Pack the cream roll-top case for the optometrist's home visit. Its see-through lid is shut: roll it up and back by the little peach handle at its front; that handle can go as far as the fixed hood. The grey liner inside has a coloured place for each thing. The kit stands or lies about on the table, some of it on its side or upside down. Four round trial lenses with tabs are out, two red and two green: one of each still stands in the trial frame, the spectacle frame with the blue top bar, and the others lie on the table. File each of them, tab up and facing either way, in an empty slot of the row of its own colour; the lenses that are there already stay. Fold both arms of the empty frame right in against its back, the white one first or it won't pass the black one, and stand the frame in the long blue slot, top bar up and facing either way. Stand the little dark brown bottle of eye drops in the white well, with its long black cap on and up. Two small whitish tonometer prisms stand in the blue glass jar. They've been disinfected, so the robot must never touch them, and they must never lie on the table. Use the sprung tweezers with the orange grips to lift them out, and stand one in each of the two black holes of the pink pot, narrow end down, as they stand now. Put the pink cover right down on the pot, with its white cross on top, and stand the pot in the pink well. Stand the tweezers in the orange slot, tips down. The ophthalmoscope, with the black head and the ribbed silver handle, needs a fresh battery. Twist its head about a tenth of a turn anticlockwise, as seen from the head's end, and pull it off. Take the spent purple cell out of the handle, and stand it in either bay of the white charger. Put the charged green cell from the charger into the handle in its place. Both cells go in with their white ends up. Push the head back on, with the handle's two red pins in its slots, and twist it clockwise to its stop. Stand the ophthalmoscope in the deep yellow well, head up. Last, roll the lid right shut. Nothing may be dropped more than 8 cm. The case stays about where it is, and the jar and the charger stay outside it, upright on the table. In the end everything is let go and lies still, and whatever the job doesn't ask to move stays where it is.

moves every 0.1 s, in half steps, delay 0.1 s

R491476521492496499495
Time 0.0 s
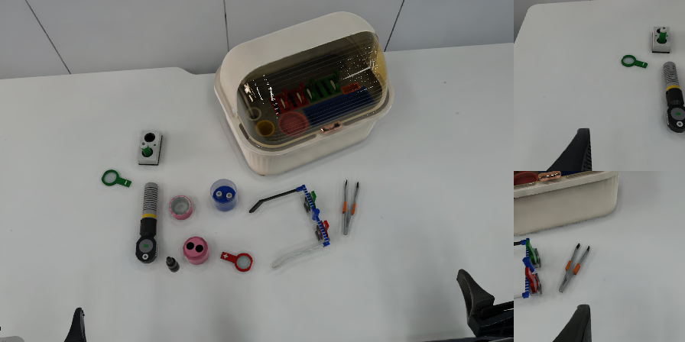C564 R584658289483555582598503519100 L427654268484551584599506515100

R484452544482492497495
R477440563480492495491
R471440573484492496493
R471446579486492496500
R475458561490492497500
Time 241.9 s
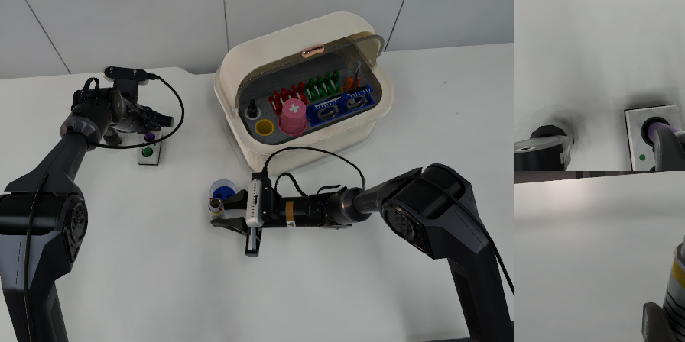C564 R477705325404527503503502600029 L436706375505590543599500489016

L502516502
L503510505
L501508504
L501508504
L501506504
L501506504
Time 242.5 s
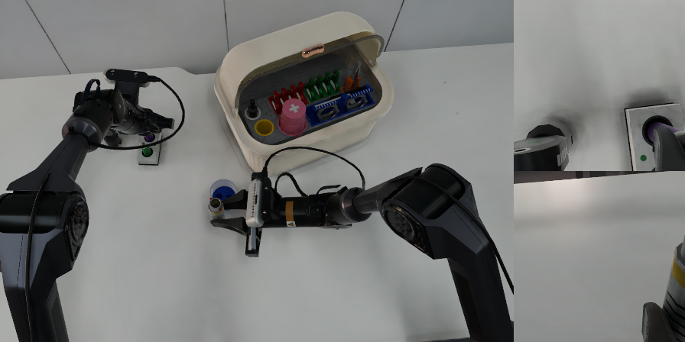C564 R477705325404527503503502600029 L436707375505591542599499489016

L502506502
hold
hold
hold
L502506500
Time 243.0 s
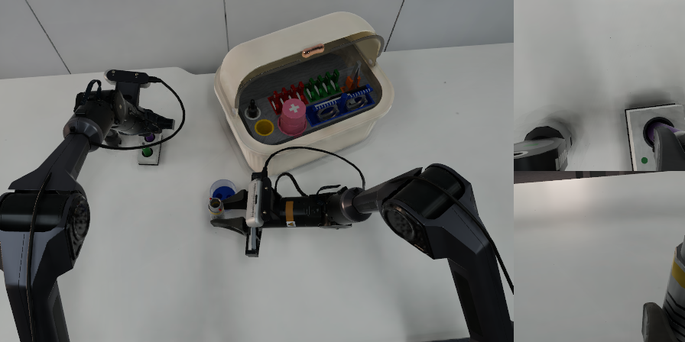C564 R477705325404527503503502600029 L436708376505591542599499489016

L502514500
L500520498502500500500
L501524496
L501520496
L501514496
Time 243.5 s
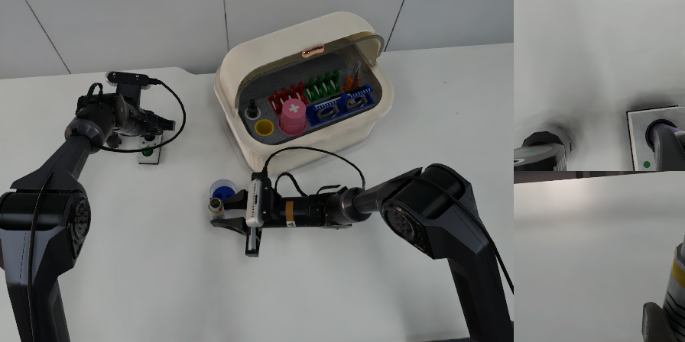C564 R477705325404527503503502600029 L436710376505590543599500490016

L501510494
L501506494
L501506494
L501506494
L501506494
L501504496
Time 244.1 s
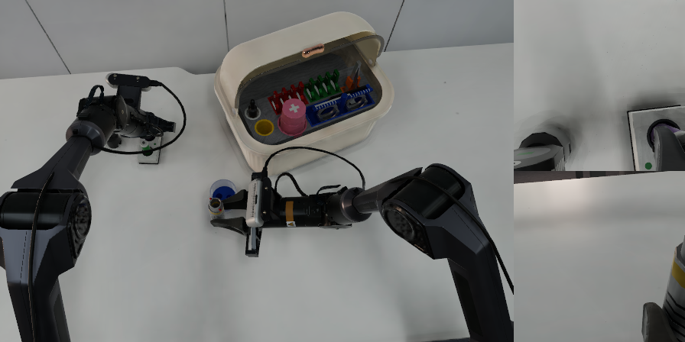C564 R477705325404527503503502600029 L436711376505590543599500490016

hold
hold
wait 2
L500500498500500500514
L500502498500500500512
L500500498500500500506
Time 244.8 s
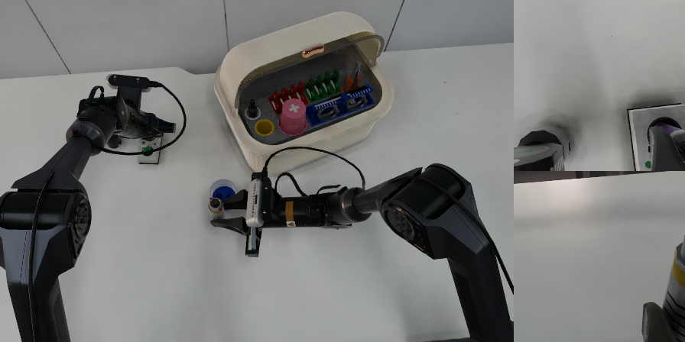C564 R477705325404527503503502600029 L436712376505590543599500490024

hold
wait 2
L497476490
L493454479502498500500
L498430471506494501500
L503414468510490501500
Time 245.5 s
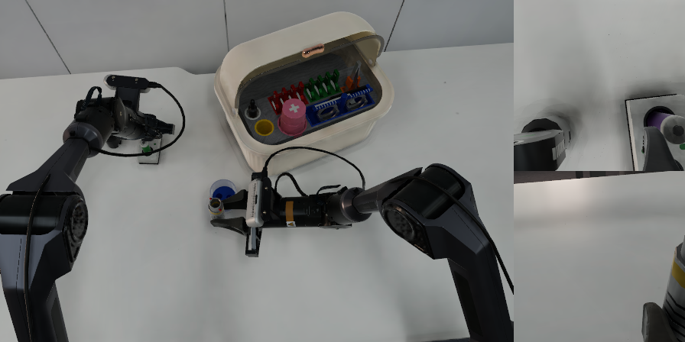C564 R477705325404527503503502600029 L436708373505590543599499490028

L501444464506488501507
L501476464500492500507
L503502468498494502500
L504508474496496501500
L505508482
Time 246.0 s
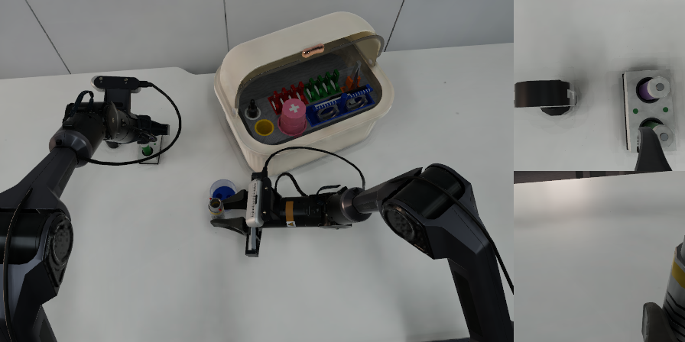C564 R477705325404527503503502600029 L436700366502589545600499497034

L504506488498498502500
L503508490
L503510490498500502500
L503510490496500501500
L503508492
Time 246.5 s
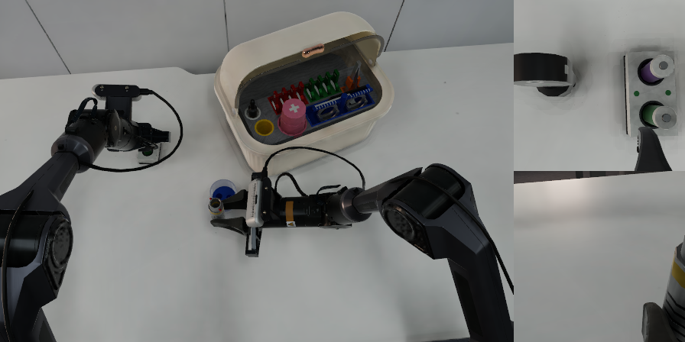C564 R477705325404527503503502600029 L436702363501590543600499499034

L503504496
L503504496
L503504496
L503504496
L502502498
hold
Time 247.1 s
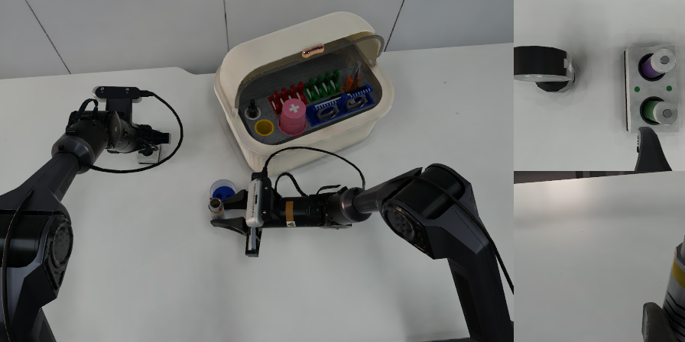C564 R477705325404527503503502600029 L436703363501591542600499499034

hold
hold
hold
hold
L499514506
L500526512
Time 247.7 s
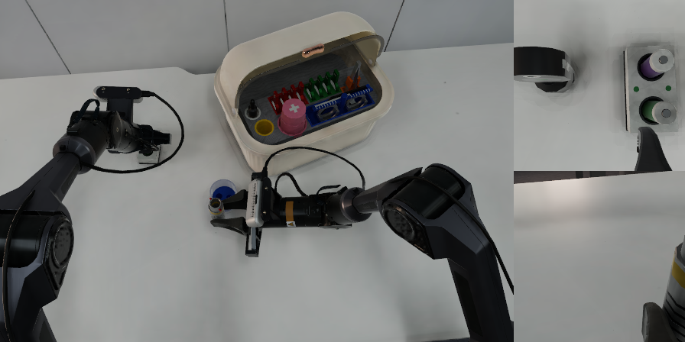C564 R477705325404527503503502600029 L436703363501591542600500498034

L500532516
L497528520
L497516518
L497510518
L497510518
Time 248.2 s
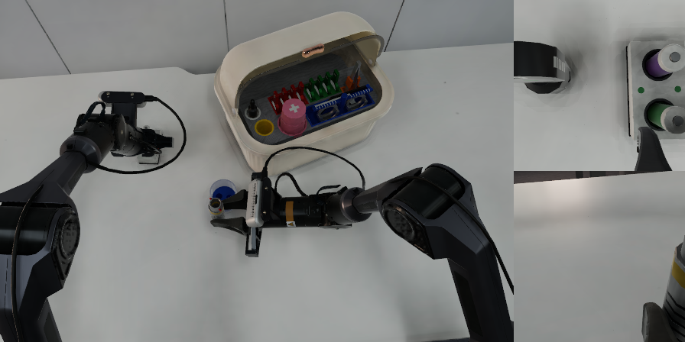C564 R477705325404527503503502600029 L436709363501592540600500498034

L497512520
L497512520
L497512518
L498508516
L498502514
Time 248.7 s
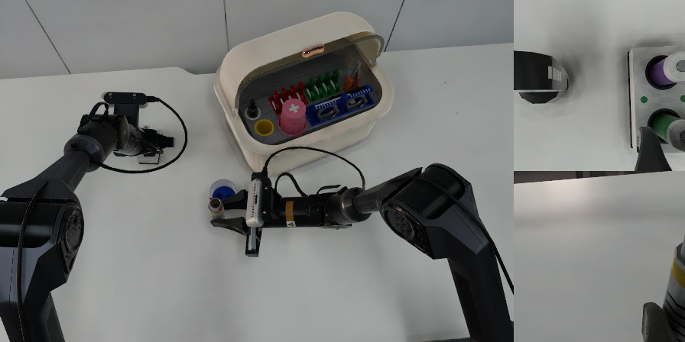C564 R477705325404527503503502600029 L436712365501592540600500498034

L498498512
L497496510504500501495
L497498510504500501495
L497498510504500501490
L499498508504500501490
